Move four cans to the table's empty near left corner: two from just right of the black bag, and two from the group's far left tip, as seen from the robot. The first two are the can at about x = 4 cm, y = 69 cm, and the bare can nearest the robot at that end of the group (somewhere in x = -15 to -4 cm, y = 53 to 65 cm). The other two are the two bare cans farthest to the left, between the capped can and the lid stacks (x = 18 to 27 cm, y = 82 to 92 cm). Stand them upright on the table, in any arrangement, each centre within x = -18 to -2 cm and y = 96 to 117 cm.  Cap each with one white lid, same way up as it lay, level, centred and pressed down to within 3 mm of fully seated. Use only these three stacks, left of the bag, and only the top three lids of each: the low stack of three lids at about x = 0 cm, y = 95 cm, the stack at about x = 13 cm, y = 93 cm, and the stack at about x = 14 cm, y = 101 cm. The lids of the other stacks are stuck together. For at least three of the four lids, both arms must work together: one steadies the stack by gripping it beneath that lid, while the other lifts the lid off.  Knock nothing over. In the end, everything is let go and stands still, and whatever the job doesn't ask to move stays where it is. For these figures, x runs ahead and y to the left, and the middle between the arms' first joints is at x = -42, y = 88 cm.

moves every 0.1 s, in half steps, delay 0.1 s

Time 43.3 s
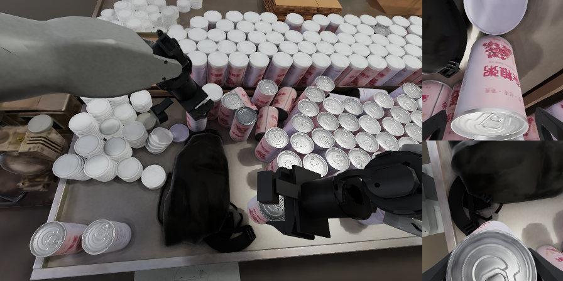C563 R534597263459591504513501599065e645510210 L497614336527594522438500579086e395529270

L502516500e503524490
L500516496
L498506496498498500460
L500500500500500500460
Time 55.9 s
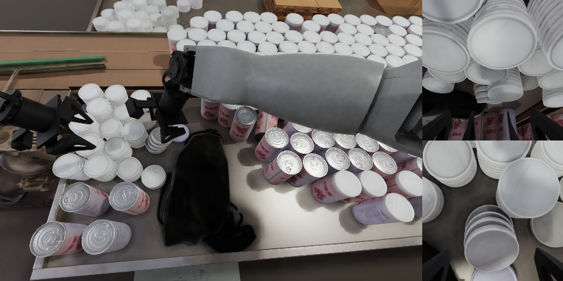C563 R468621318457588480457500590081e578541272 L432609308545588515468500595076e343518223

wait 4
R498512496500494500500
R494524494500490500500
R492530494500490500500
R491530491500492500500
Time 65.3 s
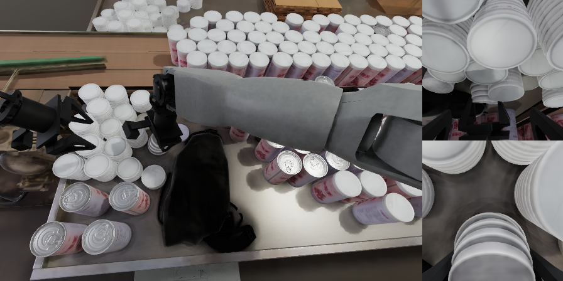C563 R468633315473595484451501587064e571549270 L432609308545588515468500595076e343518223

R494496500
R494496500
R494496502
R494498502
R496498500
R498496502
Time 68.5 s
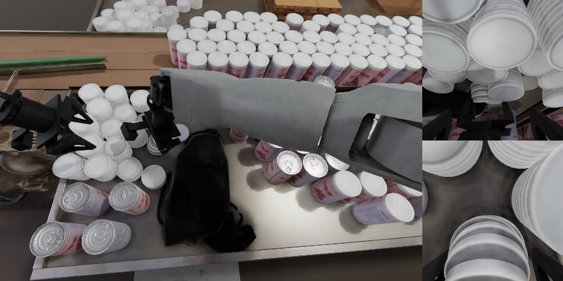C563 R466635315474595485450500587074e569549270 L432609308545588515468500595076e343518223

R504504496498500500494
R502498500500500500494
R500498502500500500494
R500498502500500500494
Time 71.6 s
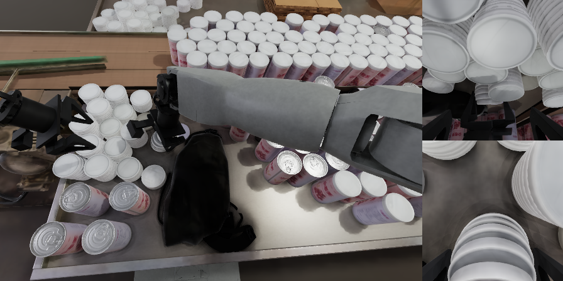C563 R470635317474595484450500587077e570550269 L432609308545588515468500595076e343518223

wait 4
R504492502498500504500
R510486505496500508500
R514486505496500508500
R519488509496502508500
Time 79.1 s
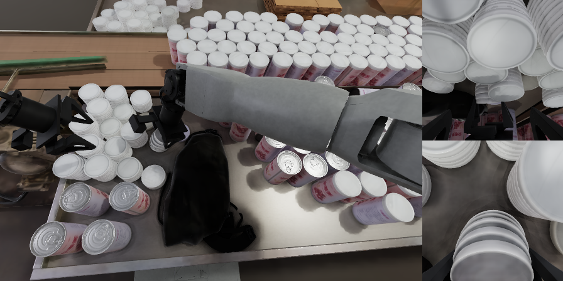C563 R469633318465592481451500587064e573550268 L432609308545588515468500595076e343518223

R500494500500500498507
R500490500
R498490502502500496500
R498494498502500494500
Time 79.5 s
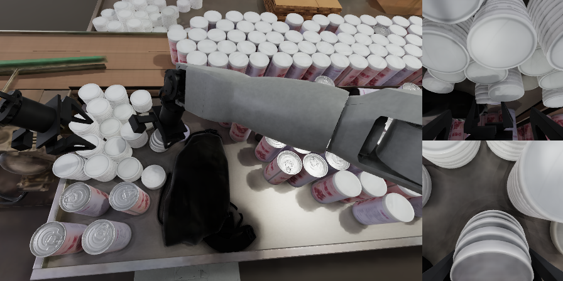C563 R469633318466592481451500587064e573550268 L432609308545588515468500595076e343518223

R498494500504500494500
R496494500504498494500
R496494500502500494500
R496494502502500494500
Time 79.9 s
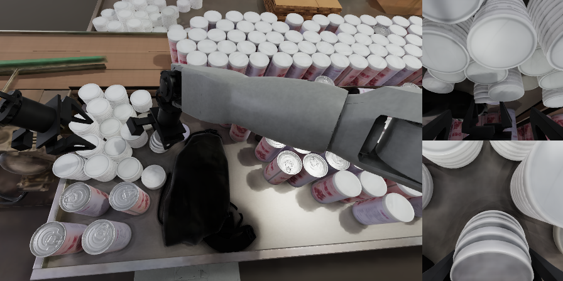C563 R469633317470594483450500587064e572550269 L432609308545588515468500595076e343518223

R496494502504500494500
R496494502504500494500
R496498502
R498502504
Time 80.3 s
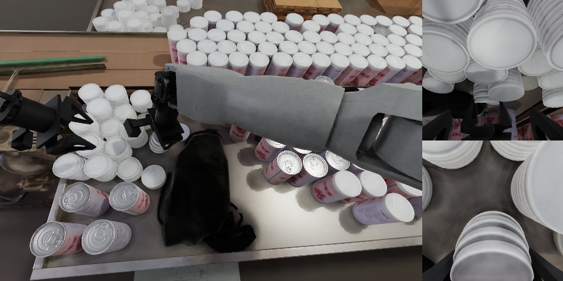C563 R468633316473595484450500587064e571549270 L432609308545588515468500595076e343518223

hold
hold
hold
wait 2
R500500502500500498515
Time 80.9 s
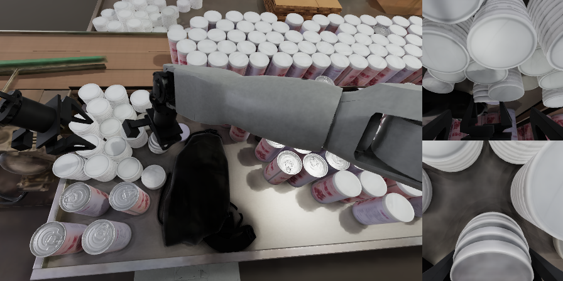C563 R468633316473595484450500587064e571549270 L432609308545588515468500595076e343518223

R500498500500500498515
R500498500502500498510
R498496502
hold
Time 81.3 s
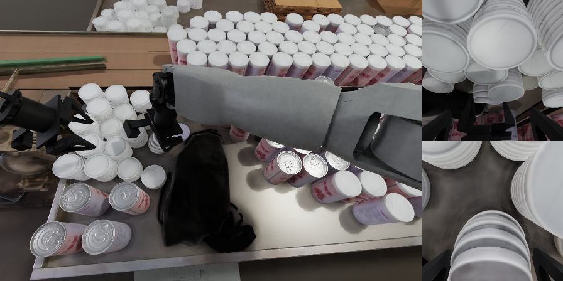C563 R468633317474596485450500587078e570549270 L432609308545588515468500595076e343518223

hold
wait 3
R502494498498500504500
R504488498496500508500
R506488496493500510500
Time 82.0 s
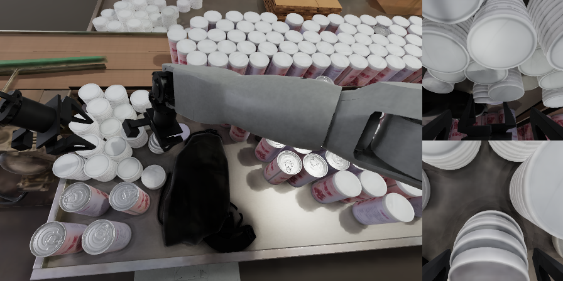C563 R468632316473595485450500587078e571549270 L432609308545588515468500595076e343518223

R512488503496502508500
R514498499496500506500
R512506495496500506500
R508514493
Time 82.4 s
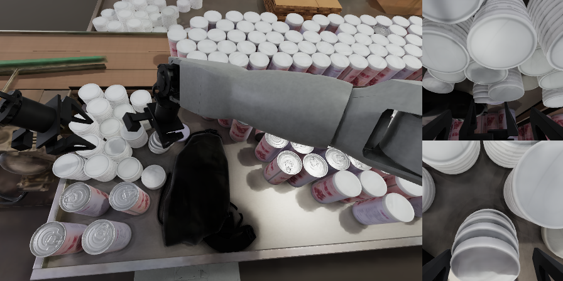C563 R468629317468593483450499587078e573548270 L432609308545588515468500595076e343518223

R506520494
R504516494
R504508498
R502504498
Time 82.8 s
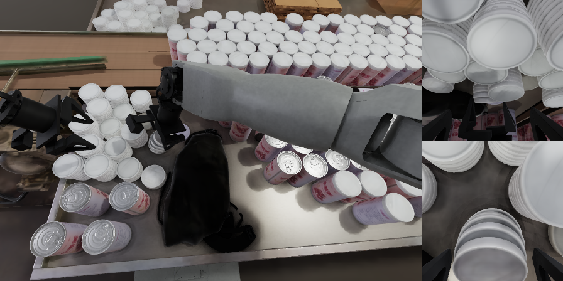C563 R469630317467593482450500587078e573549269 L432609308545588515468500595076e343518223

R502506496
R502504498
R502504496
hold
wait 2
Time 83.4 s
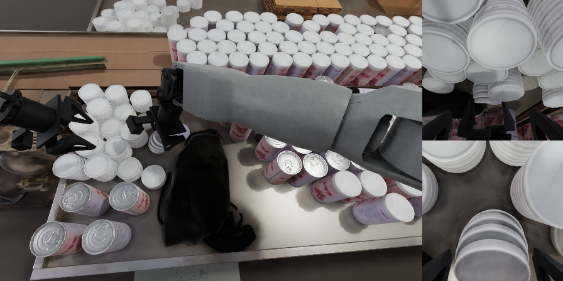C563 R469631316467593481450500587078e573549269 L432609308545588515468500595076e343518223

hold
R500498500
R500494500
R502494500
R502496502
R502498504500500498495
R502498504500500498495
R500498502500500500494
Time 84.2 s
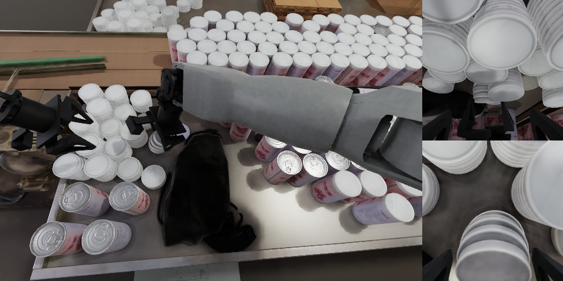C563 R469631316467593481450500586075e573549269 L432609308545588515468500595076e343518223

R500498502500500500494
R500498500500500500494
R500498500500500500494
R500500500500500500494
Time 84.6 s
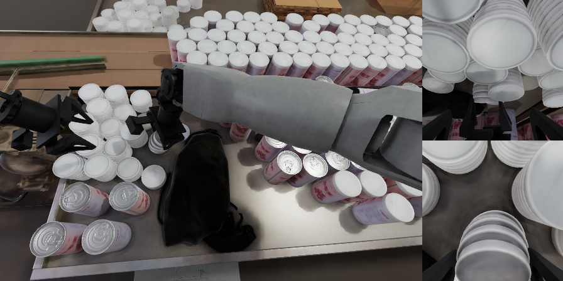C563 R469631316467593481450500586066e573549269 L432609308545588515468500595076e343518223

R500500500500500500494
R500500500500500500494
R500500500500500500495
R500500500500500500507
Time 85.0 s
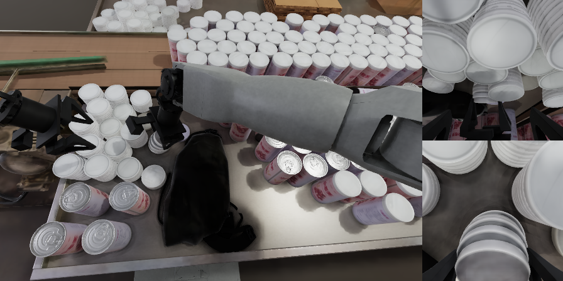C563 R469631316467593481450500586064e573549269 L432609308545588515468500595076e343518223

R500494500
R498490500500500498500
R498492500500500494500
R496492502502500492500
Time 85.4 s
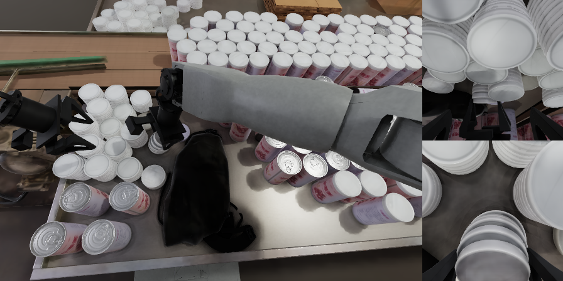C563 R469630316468593481450501587064e573549269 L432609308545588515468500595076e343518223

R494494504504500492500
R490496497504500494500
R488496495502500494500
R490496497502498492500
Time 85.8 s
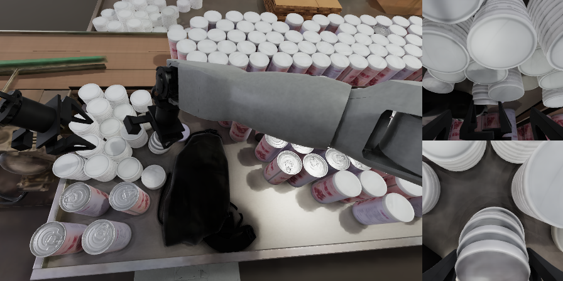C563 R469630316473595483451502587064e572548270 L432609308545588515468500595076e343518223

R490494501502498492500
R488492503504500494500
R490494501504500494500
R494496502502500492500
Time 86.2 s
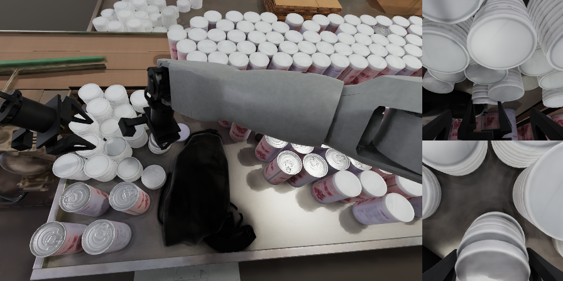C563 R468630315478596484451503587064e570547271 L432609308545588515468500595076e343518223

R492498498502500492500
R488496499502498492500
R490498501
R492500502502500496500e488510497
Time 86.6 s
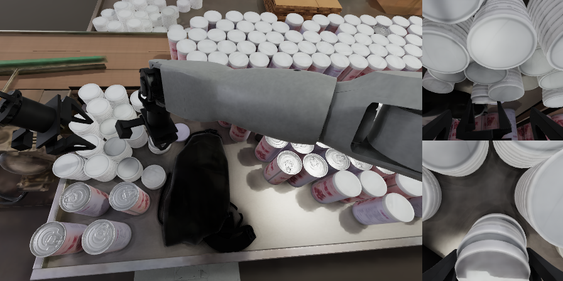C563 R467630314483597485450505587064e568546272 L432609308545588515468500595076e343518223

R498502504e494512494
hold
R498506494
R498506494
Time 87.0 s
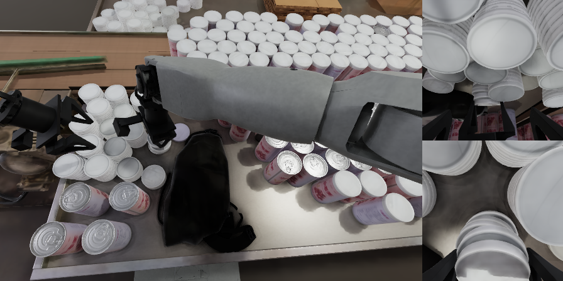C563 R466629316484598487451504587064e567547272 L432609308545588515468500595076e343518223

R498502496
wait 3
R500502496
R500504494
R502506494
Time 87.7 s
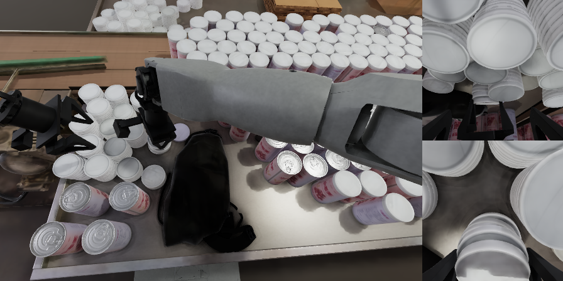C563 R466629315484598486451504587064e567547272 L432609308545588515468500595076e343518223

R502508498
R502506500
hold
R500500500500500500516
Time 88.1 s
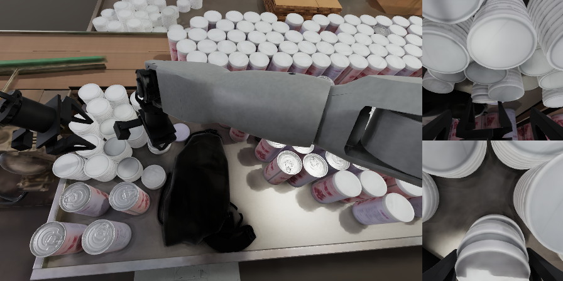C563 R466630315484598486451505587064e567548272 L432609308545588515468500595076e343518223

R500500500500500500516
R500500500500500500510
hold
hold
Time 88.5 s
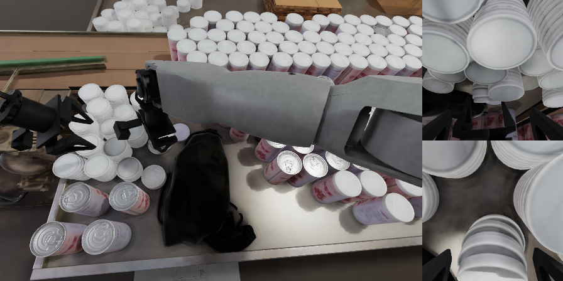C563 R466630315484598486451505587078e567548272 L432609308545588515468500595076e343518223

hold
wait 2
R504498502500500504500
R506496502498500508500
R512496503497500510500
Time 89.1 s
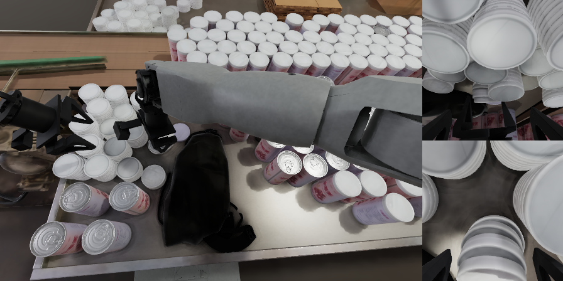C563 R466630314483597486450504587078e567548272 L432609308545588515468500595076e343518223

R518494507497500510500
R520494507497500510500
R516494507497502510500
R514494505497502510500
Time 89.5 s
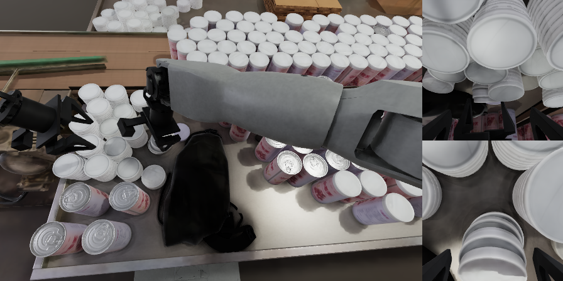C563 R467629315476596484450502587078e570549270 L432609308545588515468500595076e343518223

R514496503498500508500
R514498505498500508500
R514498505498500508500
R510506505
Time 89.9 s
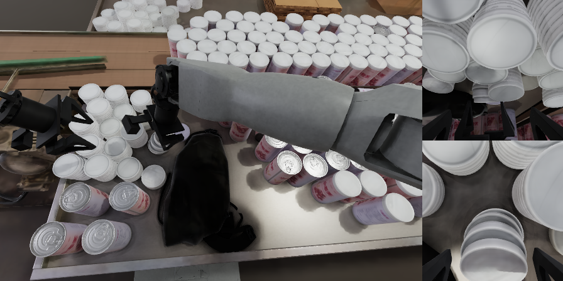C563 R469628315470594482450501586078e573549269 L432609308545588515468500595076e343518223

R510514503
R504510500
R504504502
hold
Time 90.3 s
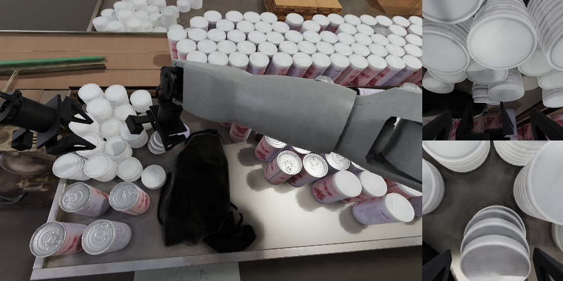C563 R470629316469593481450500586078e574550268 L432609308545588515468500595076e343518223

R502500504
R502498502
R504498502
R506500504
R507502508
R509502511
R511502513
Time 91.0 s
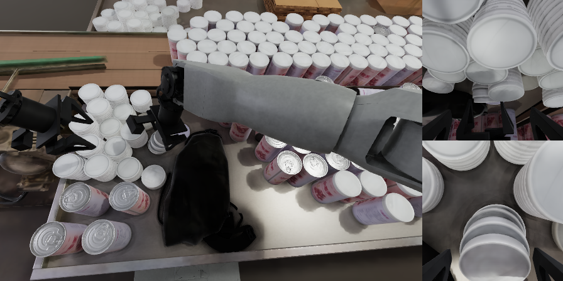C563 R470630316469593481449500586078e574550268 L432609308545588515468500595076e343518223

R508502506
R506500504
R504498502500502500495
R504498502500502500495
